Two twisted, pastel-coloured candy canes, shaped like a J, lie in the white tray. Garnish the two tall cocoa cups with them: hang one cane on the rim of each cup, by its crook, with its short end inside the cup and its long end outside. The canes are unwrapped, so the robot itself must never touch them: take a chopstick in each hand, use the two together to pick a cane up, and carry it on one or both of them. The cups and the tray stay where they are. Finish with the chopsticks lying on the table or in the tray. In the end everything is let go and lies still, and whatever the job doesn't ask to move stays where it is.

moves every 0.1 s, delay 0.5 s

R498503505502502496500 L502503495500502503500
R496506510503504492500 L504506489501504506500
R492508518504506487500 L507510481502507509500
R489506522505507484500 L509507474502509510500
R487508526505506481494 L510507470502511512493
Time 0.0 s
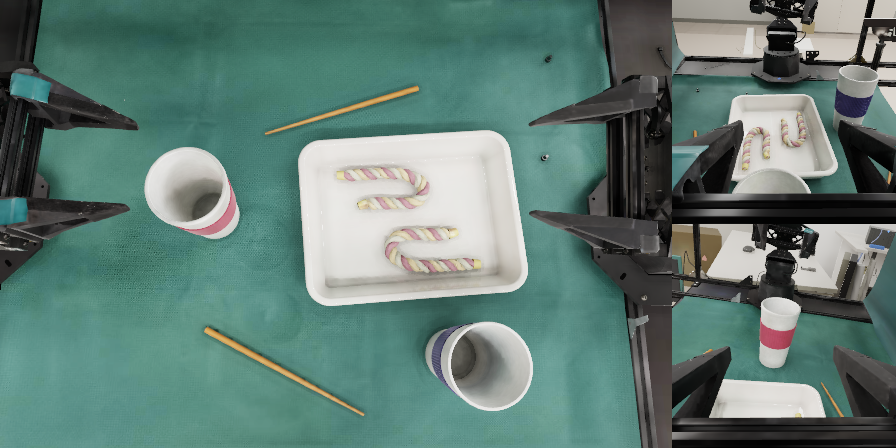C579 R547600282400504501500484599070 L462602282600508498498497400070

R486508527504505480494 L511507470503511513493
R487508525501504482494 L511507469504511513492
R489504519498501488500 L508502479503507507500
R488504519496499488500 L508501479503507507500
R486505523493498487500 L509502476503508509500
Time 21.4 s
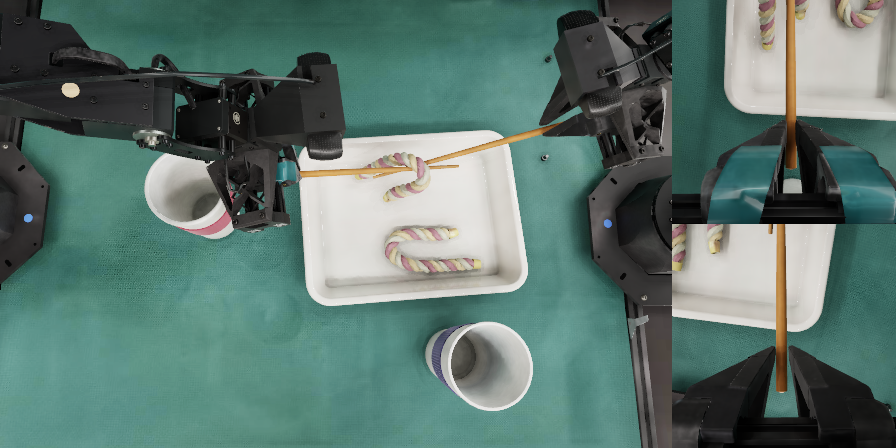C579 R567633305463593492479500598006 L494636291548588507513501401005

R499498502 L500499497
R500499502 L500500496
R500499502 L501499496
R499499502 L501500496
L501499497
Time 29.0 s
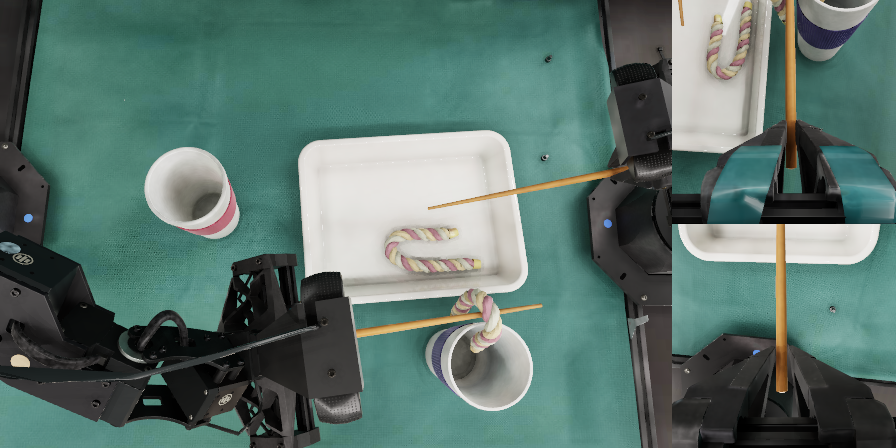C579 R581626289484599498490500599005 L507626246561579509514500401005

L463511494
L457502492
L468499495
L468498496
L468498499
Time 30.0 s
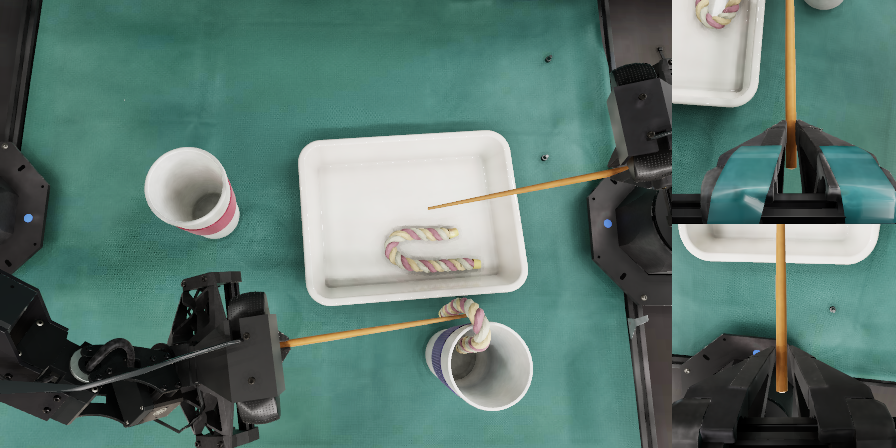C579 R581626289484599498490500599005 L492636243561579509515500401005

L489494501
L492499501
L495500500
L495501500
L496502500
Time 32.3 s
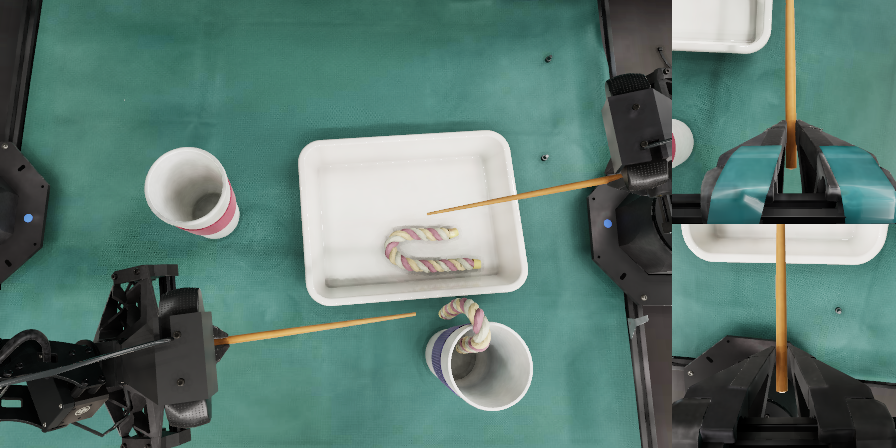C579 R581629287485599498490500600005 L477632246549587509513503401005

R499506494 L500501510497497510496
R500505495 L501501509497498508496
R499504496 L502500508497498507496
R500505496 L502501508498498507496
R499505496 L502500508498498507496
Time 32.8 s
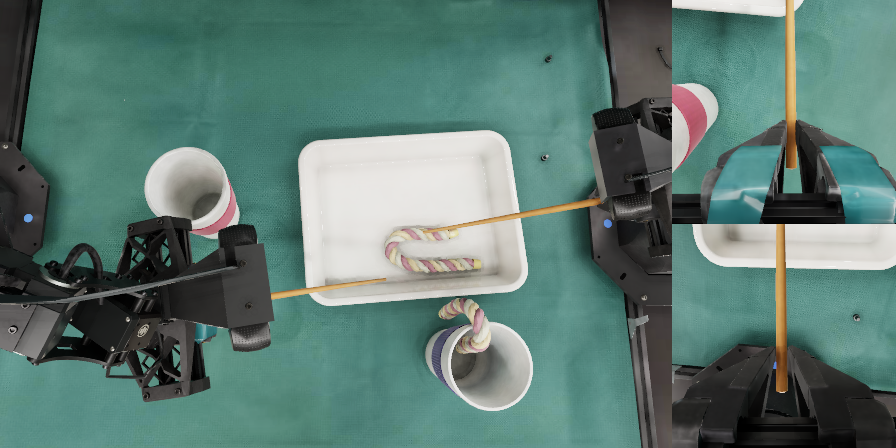C579 R581634282485599498491501600005 L475633255525597506517502401005

R499504496 L502500507498498506496
R499503498 L503500505498498504496
L504499503
L504499500
L504499500
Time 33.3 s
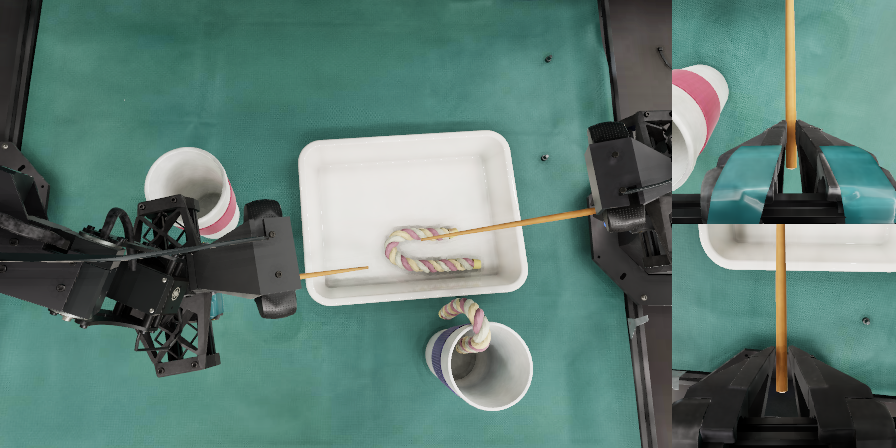C579 R581636280484599498491501600005 L473634259513599504517501402005

L505499500
L504498500
L503498500
L502499500
hold
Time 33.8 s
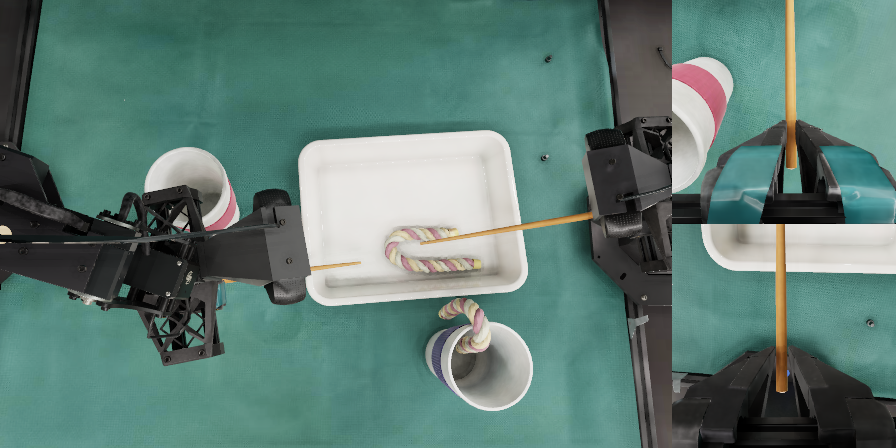C579 R581637280484599498490501600005 L473635260510600503518501402005

hold
hold
hold
hold
R499503500 L503501500500499501496
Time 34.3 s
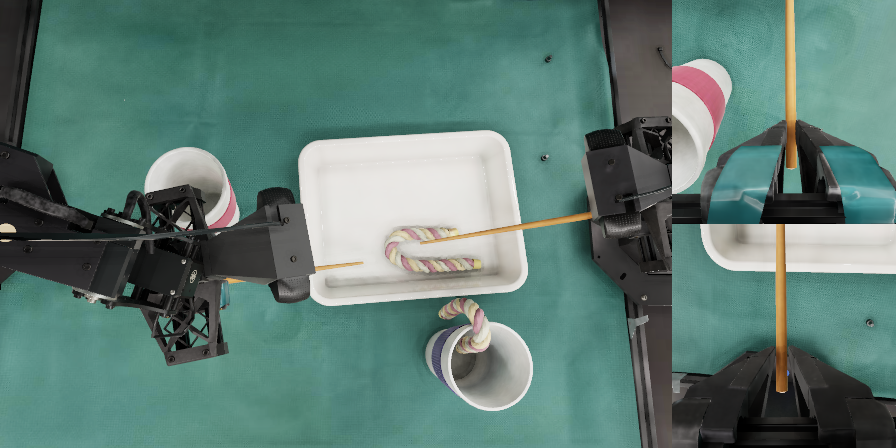C579 R581637280484599498490501600005 L474634260510600502519500402005

R499506500 L504503500500499503496
R499508500 L505503500500499503496
R499508500 L504504501500499503496
R499509500 L504504501499500503496
R499509500 L504504500499500504496
R499509500 L505503501499499503496
R499507500 L503503501
R499507500 L502504500
R499508500 L502506500
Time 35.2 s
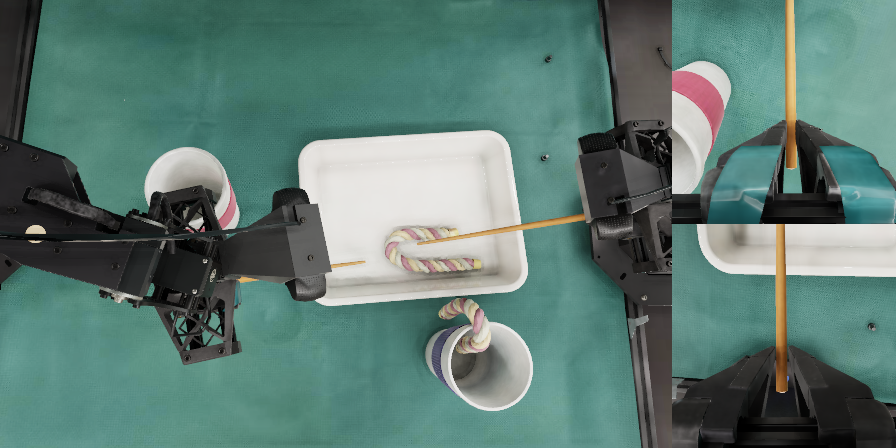C579 R580640280484599498491500600005 L476636260506600502520501402005

R499509499 L502507500
R499509500 L501508500
R498508500 L500509500
R499509500 L499509502
R499507500 L498509501
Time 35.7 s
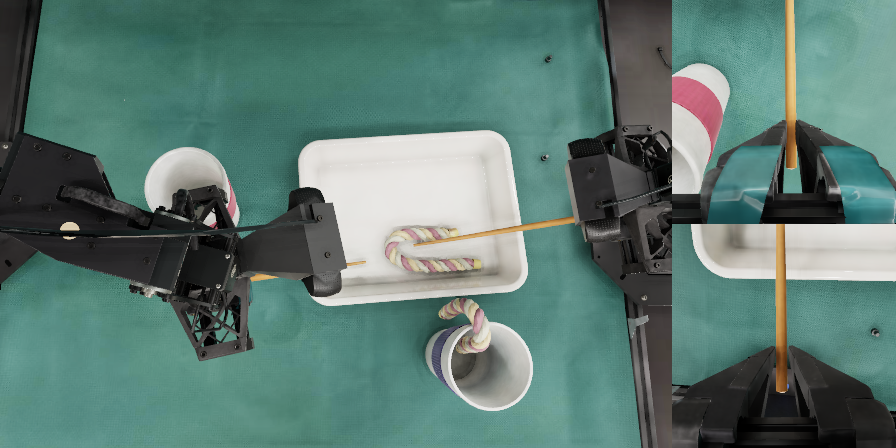C579 R580643280484599498491500600005 L477637260503600501521500402005

R498505500 L498509502
R495504499 L500508503
R494504499 L502507504
R492502499 L504506504
R491501499 L507504504
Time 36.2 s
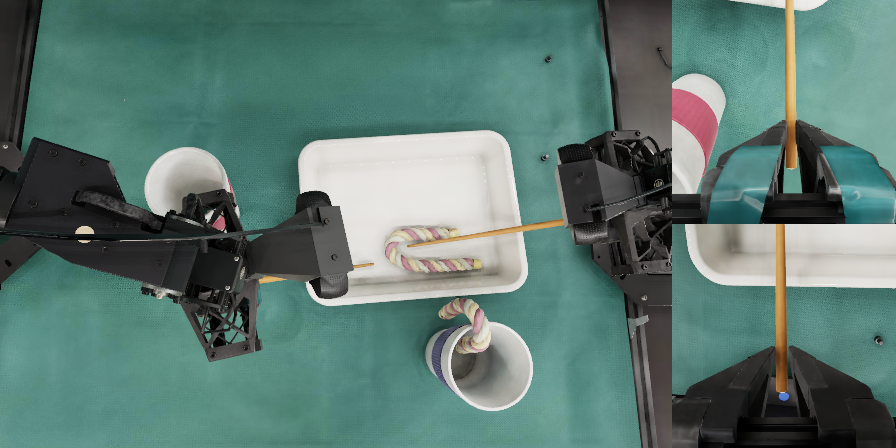C579 R579647280483599498491500600005 L480640260505600500521499402005

R489499499 L507502502
R488498499 L506502502
R488498499 L507502502
R488498499 L507502502
R487498499 L507501502
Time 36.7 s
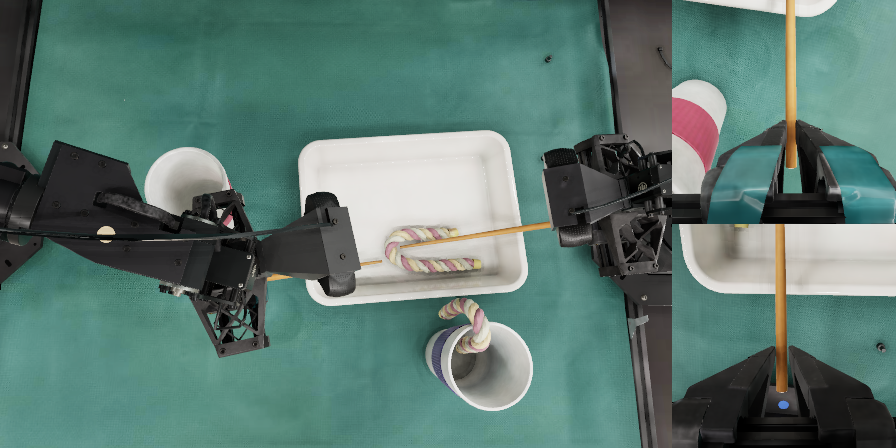C579 R577649279485599498490500600006 L481642261503600501520500402005

R487498499 L506501502
R487497499 L506501502
R487497499 L507501502
R487497499 L507501503
R489497499 L505500502
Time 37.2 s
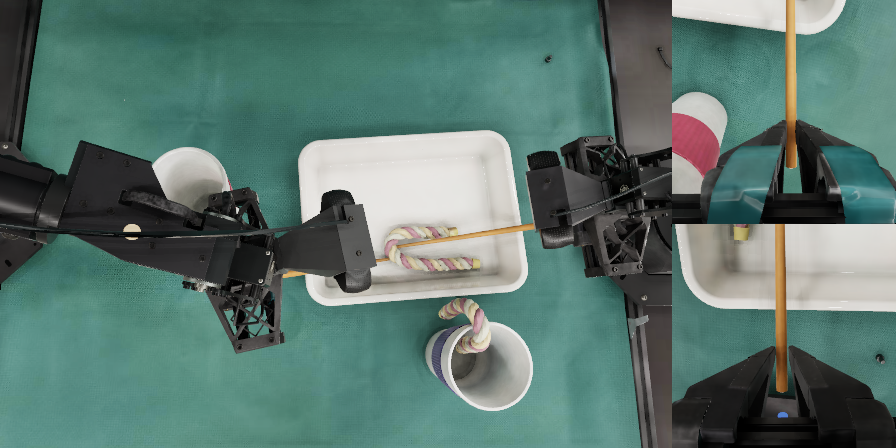C579 R574650279486599498490500600006 L485643262503600501520500402005

R490496498 L504499502
R491495497 L505499504
R490495497 L507499505
R489495497 L507498505
R489495497 L507499505
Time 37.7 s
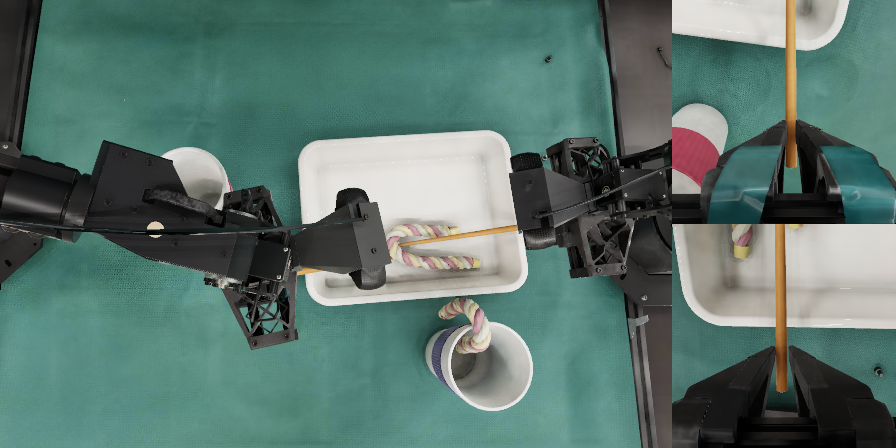C579 R570651279486599498490500600006 L488644263503600501520500402005

R489495497 L507498504
R489495497 L507499503
R489494499 L507497502
R489494499 L508497502
R489494499 L506498502
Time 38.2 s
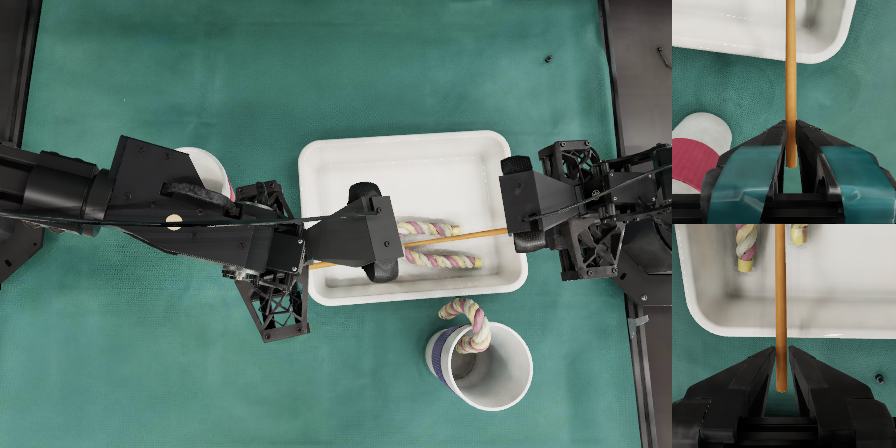C579 R568651278486599498491501600006 L491644264503600501520500402005

R492495499 L504497501
R494494499 L501498500
R494494499 L500497501
R495495500 L500497501
R495494500 L500498501
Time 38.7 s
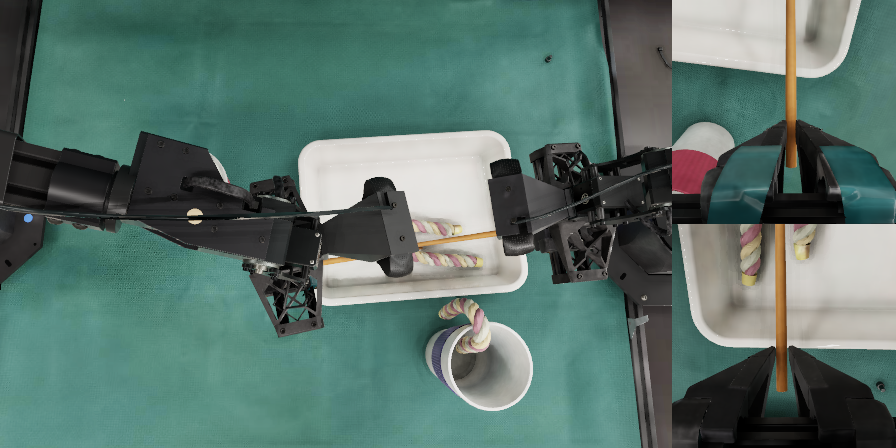C579 R565651278486599498491501600006 L494644265503600501520500402005

R496495500 L500498500
R498497500 L500497500
R498498500 L499498500
L500498500
L500498500
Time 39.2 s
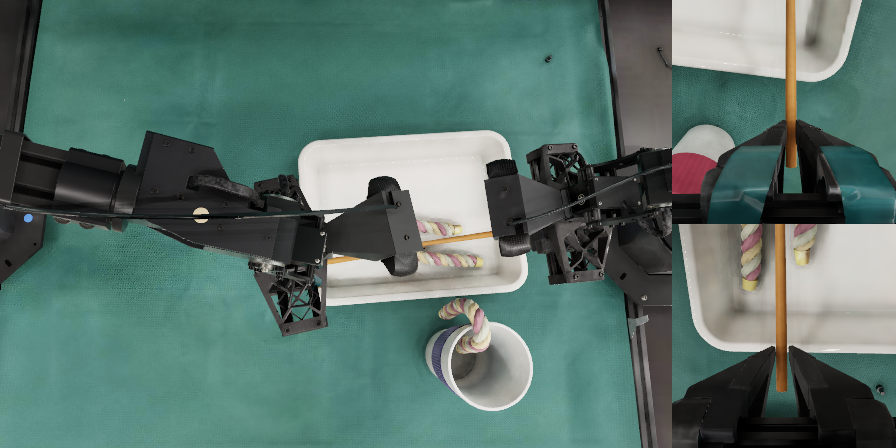C579 R565651277486599498491501600006 L494644265503600501520500402005

L500498500
L500498500
L500498500
hold
hold
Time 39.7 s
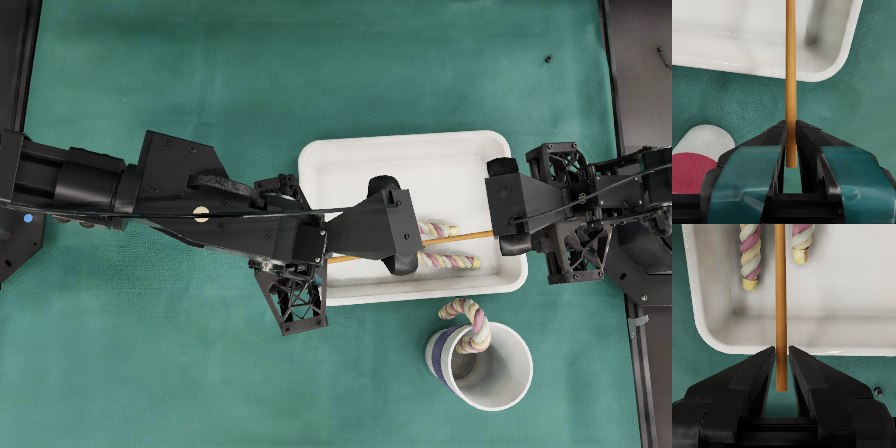C579 R564650277484599498491501600006 L494644265503600501521500402005

R500497500500499502496 L498496500
R499494500500499503496 L496494499501500498496
R496490500500500505496 L493490500502500495496
R496489500499500506496 L490490500502500494496
R495486501499500508496 L489489499502500494496
R495485501499500508496 L488489499502500494496
R494485501499500509496 L487489500502500493496
R494485501499500509496 L486488500503500492496
R492484501499500510496 L485488499503500491496
R492485502498500510496 L484488498503500490496
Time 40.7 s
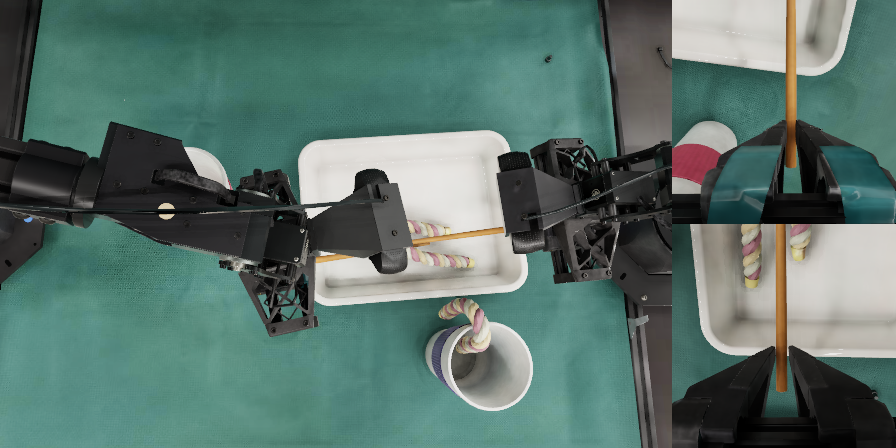C579 R562646277477597497490500599006 L492639265510599502521500402005

R493485503498500510496 L485488497503500491496
R493486505499501509496 L486490497503500492496
R495490504499501507496 L489494496503501494496
R496493504499500505496 L491498496502501496496
R498498503 L494503496
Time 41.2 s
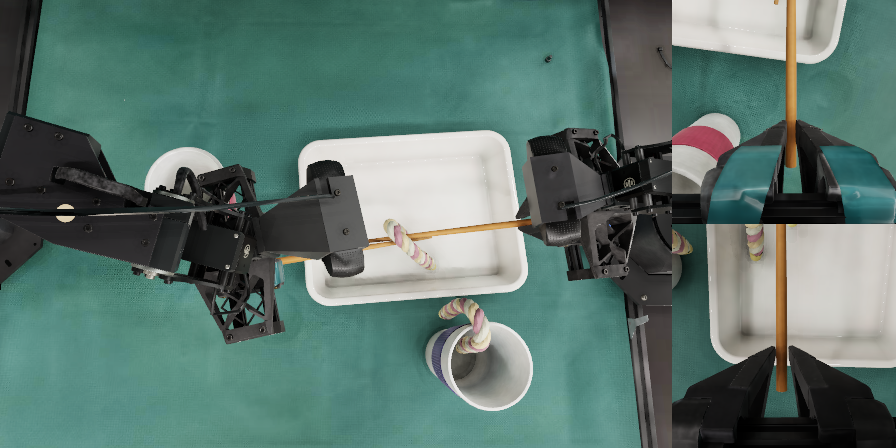C579 R560639277464593496489500599006 L488632265522597504521500402005

R500501503 L496506498
R500503502 L498508498
R500503502 L498509498
R500503502 L498508498
R500502502 L498508498
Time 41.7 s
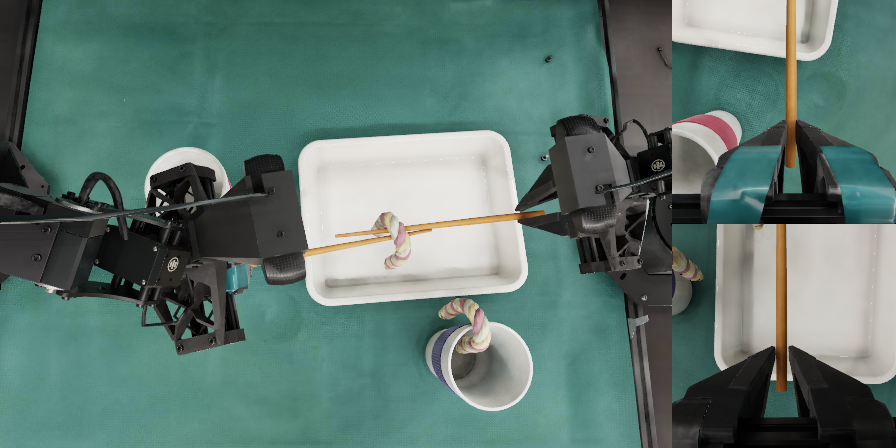C579 R557633278452588494488500599006 L483625264535594507522499402006

R500503502 L498507498
R500503501 L499506498
R501503501 L499505499
R501502500 L500504499
L500502499
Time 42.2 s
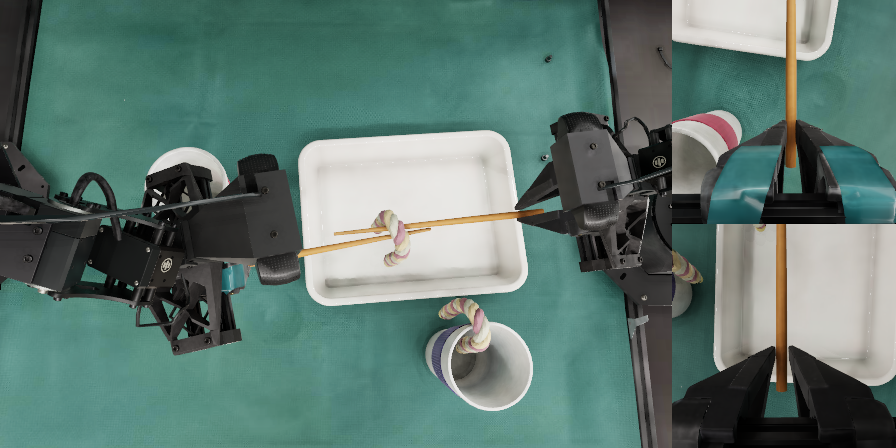C579 R557633279452588494489500599006 L483626264535594507522500402006

R501502501
R501501500
R501500500
hold
R500498499500500502496 L500500502
